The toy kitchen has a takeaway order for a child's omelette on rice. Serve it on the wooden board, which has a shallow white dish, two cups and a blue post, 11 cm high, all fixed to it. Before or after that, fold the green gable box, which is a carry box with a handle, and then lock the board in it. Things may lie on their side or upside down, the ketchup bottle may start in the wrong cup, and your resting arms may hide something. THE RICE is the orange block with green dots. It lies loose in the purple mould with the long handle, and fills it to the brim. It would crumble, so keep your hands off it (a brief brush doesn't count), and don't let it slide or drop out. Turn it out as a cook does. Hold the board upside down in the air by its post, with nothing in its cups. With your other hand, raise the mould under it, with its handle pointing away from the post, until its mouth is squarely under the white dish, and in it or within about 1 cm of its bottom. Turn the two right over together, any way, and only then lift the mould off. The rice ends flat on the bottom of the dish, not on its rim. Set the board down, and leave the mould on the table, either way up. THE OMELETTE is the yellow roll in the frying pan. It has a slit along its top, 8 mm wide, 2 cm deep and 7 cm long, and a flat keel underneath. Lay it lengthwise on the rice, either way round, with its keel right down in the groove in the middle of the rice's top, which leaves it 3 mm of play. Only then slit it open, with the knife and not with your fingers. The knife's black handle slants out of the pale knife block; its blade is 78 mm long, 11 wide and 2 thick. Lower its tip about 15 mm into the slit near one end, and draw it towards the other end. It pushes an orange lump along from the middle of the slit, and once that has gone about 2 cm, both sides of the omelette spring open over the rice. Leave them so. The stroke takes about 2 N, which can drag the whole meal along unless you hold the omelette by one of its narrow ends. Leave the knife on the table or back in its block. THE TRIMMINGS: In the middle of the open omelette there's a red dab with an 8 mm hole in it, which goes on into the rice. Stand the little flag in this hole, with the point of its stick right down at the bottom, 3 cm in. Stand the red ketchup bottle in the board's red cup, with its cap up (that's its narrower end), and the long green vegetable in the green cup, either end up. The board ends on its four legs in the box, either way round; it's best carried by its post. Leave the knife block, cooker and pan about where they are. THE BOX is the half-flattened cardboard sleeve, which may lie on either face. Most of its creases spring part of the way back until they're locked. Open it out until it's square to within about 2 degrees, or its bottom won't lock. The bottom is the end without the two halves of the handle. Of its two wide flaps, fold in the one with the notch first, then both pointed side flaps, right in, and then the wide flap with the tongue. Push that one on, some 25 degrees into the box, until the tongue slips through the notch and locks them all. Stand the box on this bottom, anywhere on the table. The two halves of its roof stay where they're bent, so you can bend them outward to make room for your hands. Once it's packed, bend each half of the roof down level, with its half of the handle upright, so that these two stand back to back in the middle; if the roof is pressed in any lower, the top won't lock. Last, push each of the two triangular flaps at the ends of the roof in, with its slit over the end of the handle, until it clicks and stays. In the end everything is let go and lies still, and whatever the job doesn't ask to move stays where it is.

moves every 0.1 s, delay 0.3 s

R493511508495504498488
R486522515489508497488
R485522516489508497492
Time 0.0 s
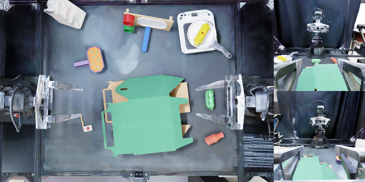C587 R536639248400499499501501400062 L456642248600501497503504600063

R485524518489510496500
R483526520490512495500
R485523517492511496500
R485524516492512496500
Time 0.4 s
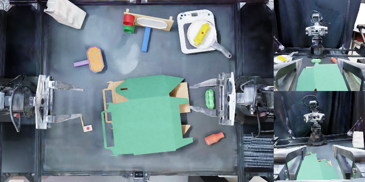C587 R532645252400502507493490401051 L456642248600501497503504600063

R484525518493514495500
R486518515495511496500
R484516516496513496500
R481517519497516495500
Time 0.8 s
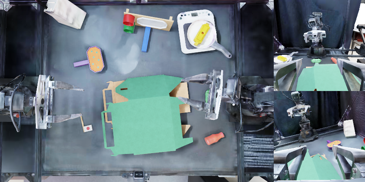C587 R527657260404512523475479406050 L456642248600501497503504600063

R485511513498512497500
R485512514499513497500
R483515517500516495500
R481519519501519494500
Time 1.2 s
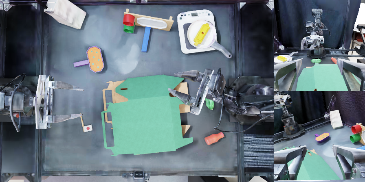C587 R523665266409520537459478411050 L456642248600501497503504600063

R481518519501520494500
R483518519501521494500
R483517518501521494500
R483516517501521494500
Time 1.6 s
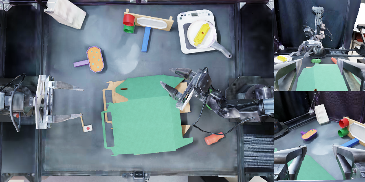C587 R518673273421528554440482422050 L456642248600501497503504600063

R484515517501521495500
R485515516500521496500
R485514516500521497500
R486513518499521497500
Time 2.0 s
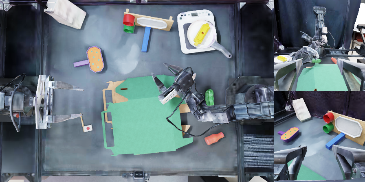C587 R513684281444535575418491444050 L456642248600501497503504600063

R487513520498522497500
R488512522497523498500
R488512521497523499500
R488511522496522501500
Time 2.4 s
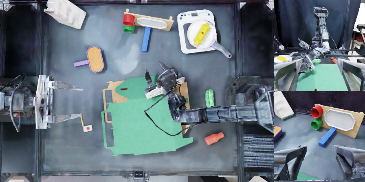C587 R510691285464539585407496463050 L456642248600501497503504600063

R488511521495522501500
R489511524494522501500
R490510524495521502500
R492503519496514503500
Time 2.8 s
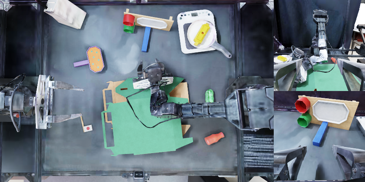C587 R506700292494544589400499493050 L456642248600501497503504600063

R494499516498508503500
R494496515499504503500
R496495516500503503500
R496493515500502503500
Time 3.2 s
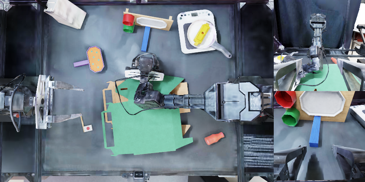C587 R505707299512549586401501513050 L456642248600501497503504600063

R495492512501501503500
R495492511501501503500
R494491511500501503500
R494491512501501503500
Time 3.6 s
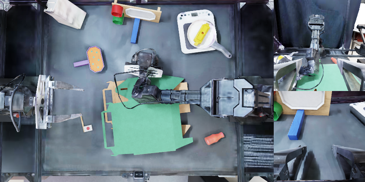C587 R506709302515550585401501516050 L456642248600501497503504600063

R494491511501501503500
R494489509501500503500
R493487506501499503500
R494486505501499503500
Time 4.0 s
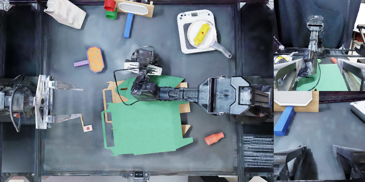C587 R506711305517550585402502519050 L456642248600501497503504600063

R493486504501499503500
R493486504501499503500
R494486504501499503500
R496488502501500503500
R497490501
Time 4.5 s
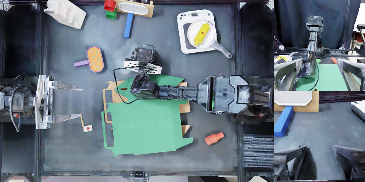C587 R506711306517550585402501519050 L456642248600501497503504600063

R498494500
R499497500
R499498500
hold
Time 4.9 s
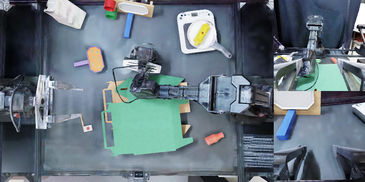C587 R505709306516550585402499518050 L456642248600501497503504600063

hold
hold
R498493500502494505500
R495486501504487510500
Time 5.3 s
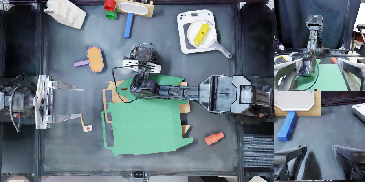C587 R505709306516550585402499519050 L456642248600501497503504600063

R495487500503483512500
R496492499502481511500
R496496499500481511500
R496500499499482511500
R497500502496483512500
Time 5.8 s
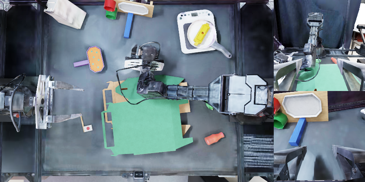C587 R502703307497547588401485505050 L456642248600501497503504600063

R497502502494483511500
R498503501492483510500
R499505500490484509500
R498505500488485509500
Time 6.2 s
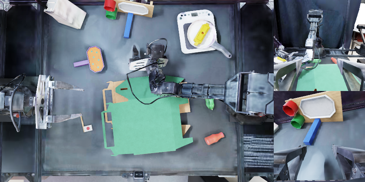C587 R499700307470546584407467485050 L456642248600501497503504600063

R498506500487485508500
R498507500485486506500
R498508499483486504500
R498508499482486501500
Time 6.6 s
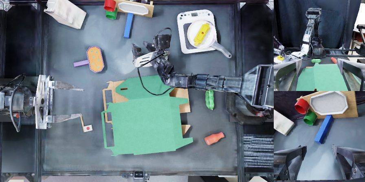C587 R495697308445548568420447473050 L456642248600501497503504600063

R498509500482487499500
R496508501482488494500
R492504502483488491500
R490503499486490491500
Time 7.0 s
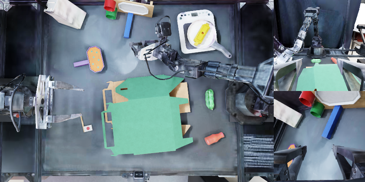C587 R493698308433557547428436474050 L456642248600501497503504600063

R495505502491496489500
R495509502494495482500
R495512505498496477500
R494513505500498475500
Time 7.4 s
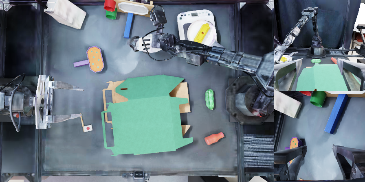C587 R490695309433568529426436480050 L456642248600501497503504600063

R494514503503502476500
R492513499506504477500
R493513499508506479500
R493512500511507480500
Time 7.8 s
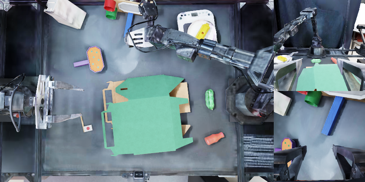C587 R489696312452583529412456480050 L456642248600501497503504600063

R495513501512508482500
R495512501514509484500
R495512501515510486500
R496513501516511488500
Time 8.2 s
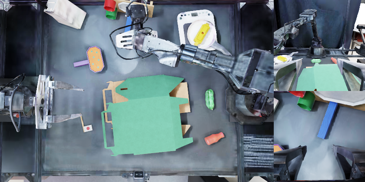C587 R487697313474587543403478486050 L456642248600501497503504600063

R496512501517511490500
R496513501518511491500
R497513502518511492500
R497513502518511493500
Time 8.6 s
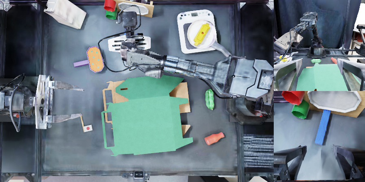C587 R486697315490580559401491495050 L456642248600501497503504600063

R498514503519511494500
R498516503520511495500
R500518505514508497500
R502518506508504497500
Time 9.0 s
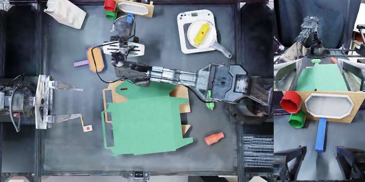C587 R484699317504566575400497508050 L456642248600501497503504600063

R503515508504503498500
R503515507503502498500
R504514508502502498500
R505513508502503498500
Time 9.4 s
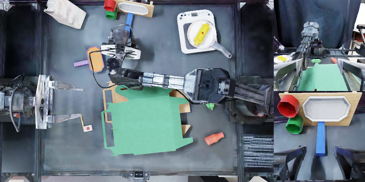C587 R483703319511553584401497516050 L456642248600501497503504600063

R505513508502503498500
R505513508502503498500
R505512507501502498500
R504510504
